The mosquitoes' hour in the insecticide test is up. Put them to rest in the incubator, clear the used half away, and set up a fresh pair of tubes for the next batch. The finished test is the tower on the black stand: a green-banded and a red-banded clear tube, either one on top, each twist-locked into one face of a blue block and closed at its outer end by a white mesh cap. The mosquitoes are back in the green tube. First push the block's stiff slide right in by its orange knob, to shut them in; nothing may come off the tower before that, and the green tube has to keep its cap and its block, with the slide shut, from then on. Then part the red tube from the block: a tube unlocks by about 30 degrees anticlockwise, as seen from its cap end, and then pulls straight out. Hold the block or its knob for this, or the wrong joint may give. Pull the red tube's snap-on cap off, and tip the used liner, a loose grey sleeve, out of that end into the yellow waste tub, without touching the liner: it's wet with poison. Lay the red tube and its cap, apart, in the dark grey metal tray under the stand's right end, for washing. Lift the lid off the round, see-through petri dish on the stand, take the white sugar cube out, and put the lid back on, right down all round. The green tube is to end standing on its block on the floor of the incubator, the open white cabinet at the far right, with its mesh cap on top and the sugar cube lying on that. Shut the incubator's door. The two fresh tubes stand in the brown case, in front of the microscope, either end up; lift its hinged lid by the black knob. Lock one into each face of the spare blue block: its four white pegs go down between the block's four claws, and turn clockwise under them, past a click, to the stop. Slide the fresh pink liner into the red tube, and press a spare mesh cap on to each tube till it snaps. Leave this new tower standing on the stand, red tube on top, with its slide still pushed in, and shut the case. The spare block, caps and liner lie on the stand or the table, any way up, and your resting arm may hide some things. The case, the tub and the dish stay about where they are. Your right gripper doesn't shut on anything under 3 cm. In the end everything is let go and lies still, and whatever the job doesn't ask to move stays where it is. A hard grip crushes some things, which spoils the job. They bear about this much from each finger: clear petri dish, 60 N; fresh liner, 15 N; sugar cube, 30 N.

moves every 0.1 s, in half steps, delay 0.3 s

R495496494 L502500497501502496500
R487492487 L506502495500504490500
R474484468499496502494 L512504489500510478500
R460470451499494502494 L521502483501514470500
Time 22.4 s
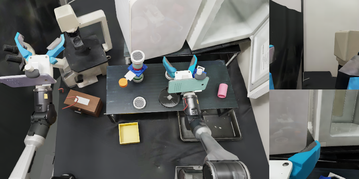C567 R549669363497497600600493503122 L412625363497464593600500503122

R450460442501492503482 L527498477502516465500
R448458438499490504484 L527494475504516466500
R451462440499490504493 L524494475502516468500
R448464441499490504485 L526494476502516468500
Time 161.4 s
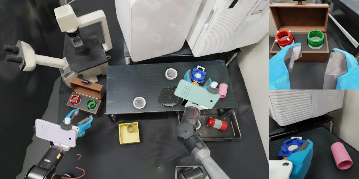C567 R571676341542524587590502456082 L438698304527550582595500469051

R502538504494498498500
R503532502
R502526501496498499460
R501524498496498499460
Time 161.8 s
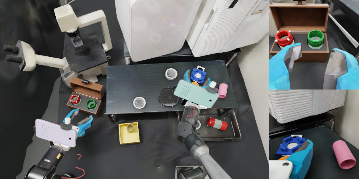C567 R571680343542524588590501457082 L438698304527550582595500469051

R499524497494498501460
R497526498494498501460
R497526498493498500460
R498526496493498500460
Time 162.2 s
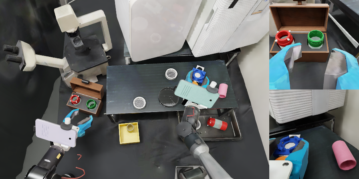C567 R572679343542523588590501457057 L438698304527550582595500469051

R498524496493498500490
R498524496493500500490
R498522496
R498520496
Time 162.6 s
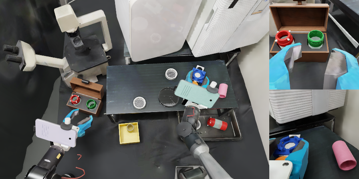C567 R572679343541523588590501457057 L438698304527550582595500469051

R498520496
R497518498
R499514497
R499512497
R499510497
R499508497
R499508497
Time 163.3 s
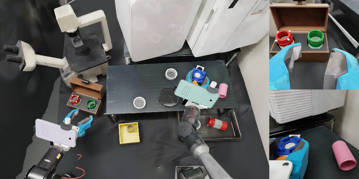C567 R572679343542523588590501457057 L438698304527550582595500469051

R499508497
R499506497
R501506498
R501506498
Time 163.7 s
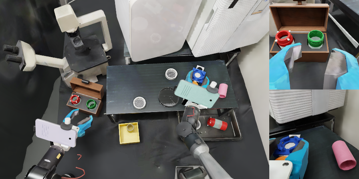C567 R572679343542523588590501457057 L438698304527550582595500469051

R498506499
R498504499
R498504499
R499504497
R501504498
R501506498
R498506499
R498506499500498500526
R498506499500498500526
R498506499500498500520
R501482506
R501484506
R502484504
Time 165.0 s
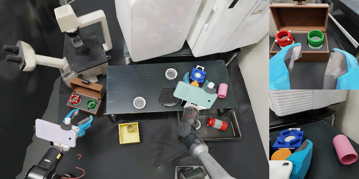C567 R571684342541527587591499458081 L438698304527550582595500469051

R502484504
R500478500
R498472496
R494458491
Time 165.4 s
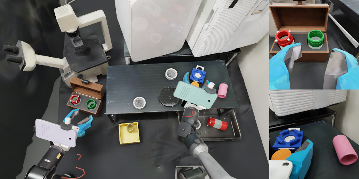C567 R571684342541527587591499458081 L438698304527550582595500469051

R490444486504502501500
R487430484506502502500
R488416485507504500500
R493414488510504500500
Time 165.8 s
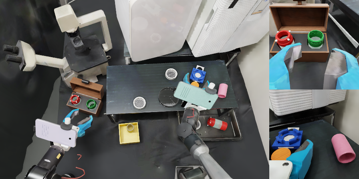C567 R571684340541529586590499457081 L438698304527550582595500469051

R501418491513504499500
R509432494514506497500
R511440498512506496500
R512444501511504498500
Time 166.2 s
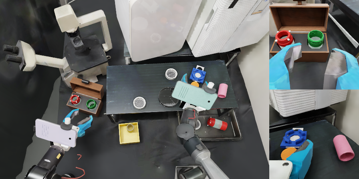C567 R568679338540531586591498458081 L438698304527550582595500469051

R512444501513504499500
R509446501513504499500
R508448503513504499500
R509456501510504500500
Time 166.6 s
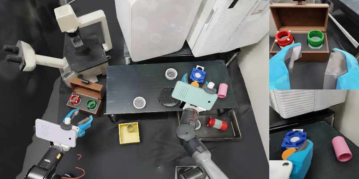C567 R568678337541531586591497458081 L438698304527550582595500469051

R507472500506502499500
R503486499
hold
hold
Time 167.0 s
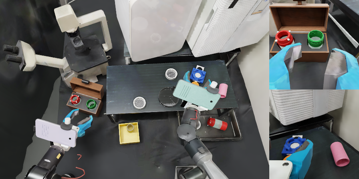C567 R569672338542527587590500456081 L438698304527550582595500469051

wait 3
R502500501502496501500
R501500503502494501500
R499502504500490500500
R498508503498488499500
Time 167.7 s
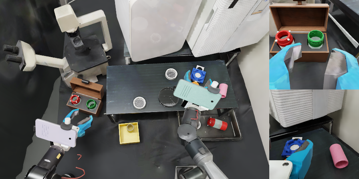C567 R569671338542526587590500456081 L438698304527550582595500469051

R497512501497490498500
R496514499497494498500
R494514498
R497514498
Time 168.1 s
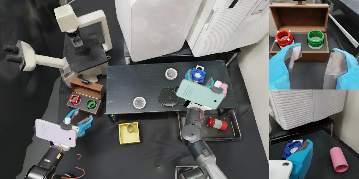C567 R570670339539525589592501460081 L438698304527550582595500469051

R497514498
R496510499
R497506501
R497504501
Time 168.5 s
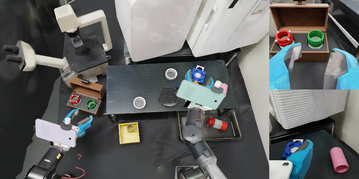C567 R569671338538526589592500461081 L438698304527550582595500469051

hold
hold
hold
hold
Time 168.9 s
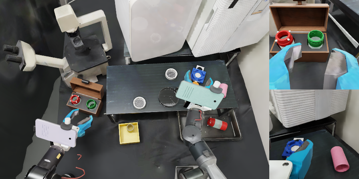C567 R569672338537526589592500461081 L438698304527550582595500469051

R501508503
R504512505
R506522509
R508532513
R507538514
R506538516
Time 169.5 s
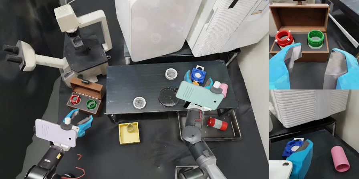C567 R569672339537525589592501461081 L438698304527550582595500469051

R507528512
R505522511
R506520509
R507522507
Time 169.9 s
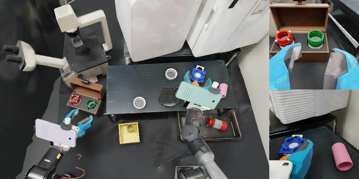C567 R570678341537526589592500462081 L438698304527550582595500469051

R509520508
R510520507
R510518507
R511516505
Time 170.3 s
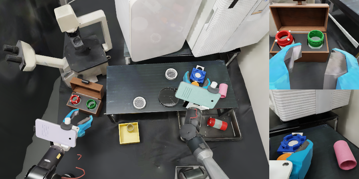C567 R570681342536526589593501462081 L438698304527550582595500469051

R511508502501502498460
R511502502501502498460
R511500502501504498460
R511500502501504498460
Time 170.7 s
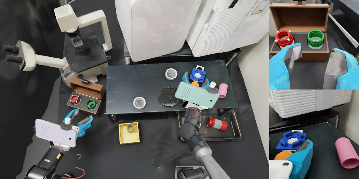C567 R570683343536527590593501463066 L438698304527550582595500469051

R510500500501504498460
R507500500500502500460
R506500499
R504500501
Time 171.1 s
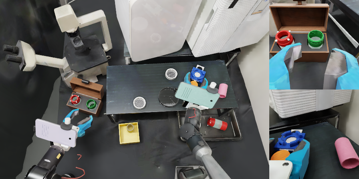C567 R571683343536526590593501462063 L438698304527550582595500469051

hold
hold
hold
hold
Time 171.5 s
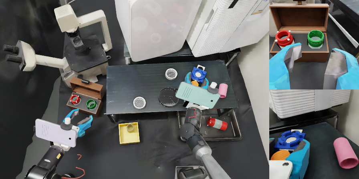C567 R572683343537526589592501461063 L438698304527550582595500469051

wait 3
R497492501 L504500505497500501500
R497482501 L507502512492498502500
R497460498 L515500527486496503509
R497438498 L523510537477494506509
R485424487504494493490 L519516532476494508506
R474418478506490487490 L513516523481494507500
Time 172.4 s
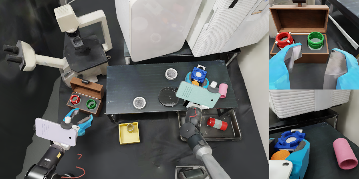C567 R571683343537528589593499462063 L439697306526551582595499470055

R453430470506482477490 L505514511487496505500
R436440469506474470490 L499512502493498503500
R430444474508472467490 L498508499
R432452478506472466490 L497508498
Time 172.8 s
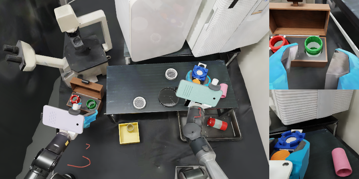C567 R568673340533526591594493467063 L442699312522561576596500472061

R430454482506472466490 L497508498
R428454485507472464490 L497508498
R427454487507472464490 L498508496
R427452489507472464490 L499508497
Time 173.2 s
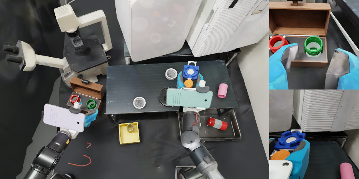C567 R555666338520519596596475485063 L442699312522561576596499472061

R427446489510472463490 L498506499
R423440489512470465490
R420442489511468466490
R419442491510466468490
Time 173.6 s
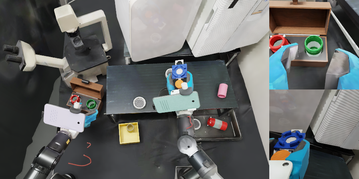C567 R541662336506515599588453502063 L442699311522562576596500472061

R422444491509464470490
R427448489508462474490
R451460491507472483490
R460462492507474486490
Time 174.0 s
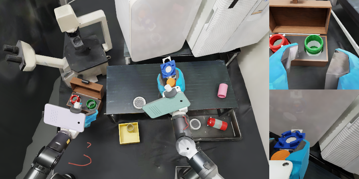C567 R530657336491513599578439515063 L442700311522562575596500473061

R463460494507476486490
R463458494507474486490
R471462493507480490490
R476468493506482495490
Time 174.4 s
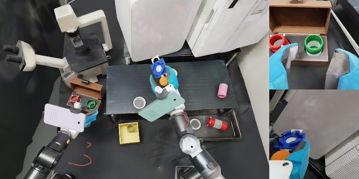C567 R522654336477514596568432526063 L442700311522562575596500473061

R478470493506484495490
R478470493507484493490
R477472494506482492490
R481474497504484493490
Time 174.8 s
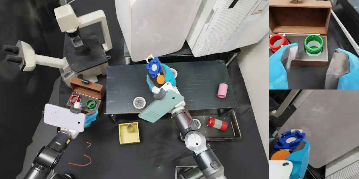C567 R519652335468515594562428532063 L442700311522562575596500473061

R481476497506486495490
R481478497505486496490
R485480497504490498490
R488480497504494501490
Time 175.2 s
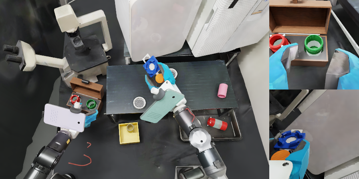C567 R516650335461515591555425536063 L442700311522562575596500473061

R492482497
R495482497
R495484497
R495484497
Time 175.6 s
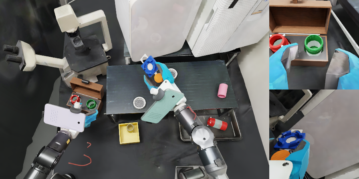C567 R515649335458515590553424538063 L442700311522562575596500473061

R495486497
R495488497
R497490498
R498492499
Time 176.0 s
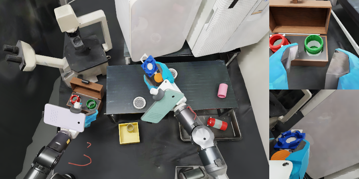C567 R515649335458515590553424537063 L442700311522562575596500473061

R499494497
hold
hold
hold
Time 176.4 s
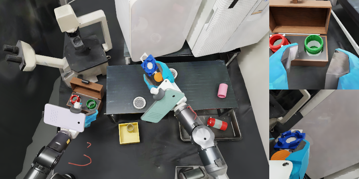C567 R515648335458514590553424537063 L442700311522562575596500473061

L503504507
L504510512
L507516522
L511518527
L509516523
L507516519
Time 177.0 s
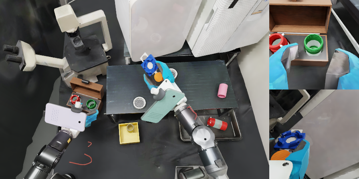C567 R515647335458514590553424537063 L443701313522563575596500472061

L505516518
L505516518
L504514515
L504514515
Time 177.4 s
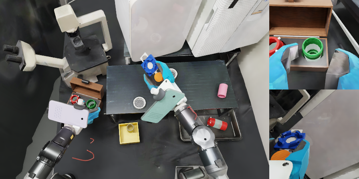C567 R515647335458514590553424537063 L444703316522562575596500472061

L504514515
L504514512
L502510508499500502460
L502506504499500502460
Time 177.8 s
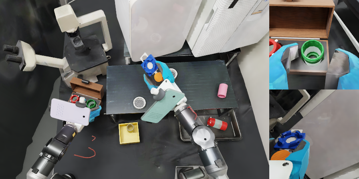C567 R515647335458514590553424537063 L445705319522562575596500472061

L501504503502500501460
L499500502502500501468
L499500502502502501468
L502500501502502501468
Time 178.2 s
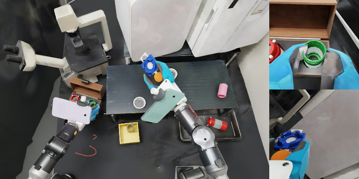C567 R515647335458514590553424537063 L444707320521563575596500473033

hold
hold
hold
hold
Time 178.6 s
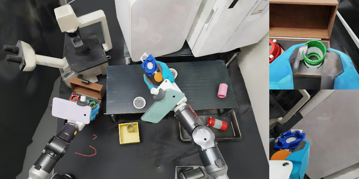C567 R515647335458514590553424537063 L444707320521563575596499474033

L500492500
L500482500
L498466499
L497450501
L500438500
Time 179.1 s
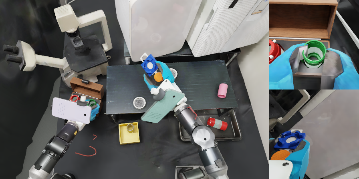C567 R515647335458514590553424537063 L444706320521563575596500473033

L500434500
L500432500
L499432497
L499432497
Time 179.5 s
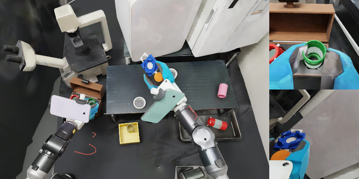C567 R515647335458514590553424537063 L444701320521564574596500473033

L501432498
L501440498
L502450497
L503470495
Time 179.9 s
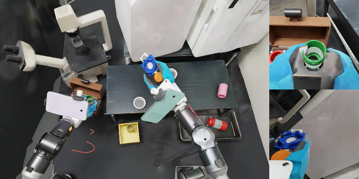C567 R515647335458514590553424537063 L444690320520563575596501473033

L504484493
L506492495
L505492496
L507490497
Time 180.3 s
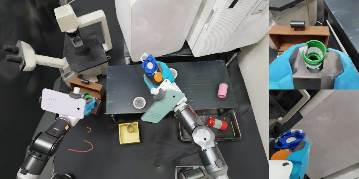C567 R515647335458514590553424537063 L443687320520563575596502473033

L507490497
L506492499
L503494499
hold
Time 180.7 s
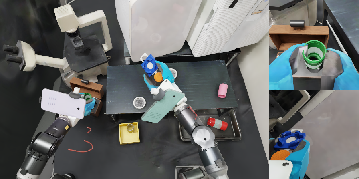C567 R515647335458514590553424537063 L444686320521563575596501473033

hold
hold
hold
R497502501497496501490 L499492497501498498490
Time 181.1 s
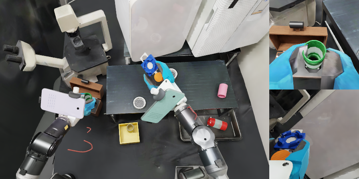C567 R515647335458514590553424537063 L444685320521563575596500473033

R496504499494492501490 L501486496502496497490
R486510495487484501490 L500464493507490490490
R480516494478478500490 L500442493510486485490
R476524493472480495490 L503420495513482477490
R472530491470484491490 L508406498517480471490
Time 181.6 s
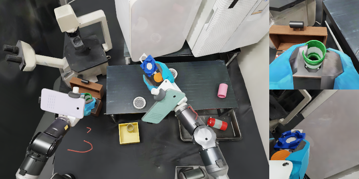C567 R513647334453516587551425542063 L445684319521562576597497476033

R485526497477494491490 L508428498513484477490
R487524498480500491490 L516430501514484473490
R481524499480502491490 L527430504514482468490
R476522500481504489490 L543424505515482460490
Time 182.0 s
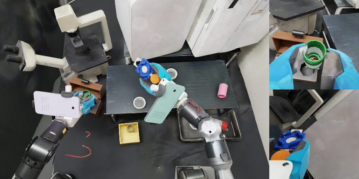C567 R509649332446528579544430556063 L447673319521555581598486484033

R476522500482506488490 L552422509515482457490
R474524502485510490490 L558426510513484456490
R473524504490512490490 L561432513511486455490
R471526507493512493490 L561438513511486455490
